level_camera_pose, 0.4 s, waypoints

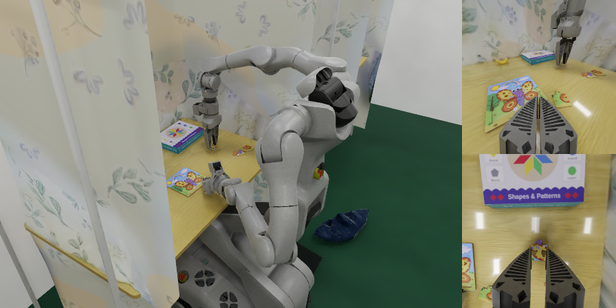R -93 1028 1587, 1 100 0, 57 -1 82, 38. L -109 1041 1322, -36 49 79, 91 1 41, 4. Camera 1061, 0 56 83, 100 0 0
R477757647501600500557499582038 L473760581464549579591501541004

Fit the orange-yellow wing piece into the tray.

R461758638491599507523495597035 L473760581464549579591500541004
